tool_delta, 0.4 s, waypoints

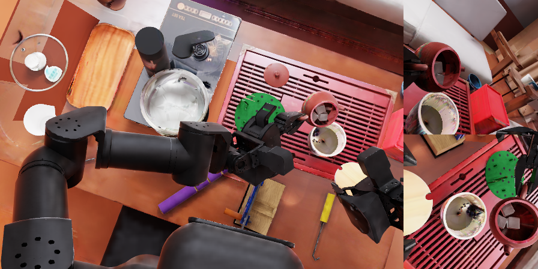R 349 1093 75, -27 87 42, 84 0 54, 85. L 226 1083 212, 81 34 48, 21 60 -77, 8. Camera 1252, 0 99 16, 100 0 0

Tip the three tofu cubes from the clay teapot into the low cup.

R499500500500500501487 L510494517491507533492
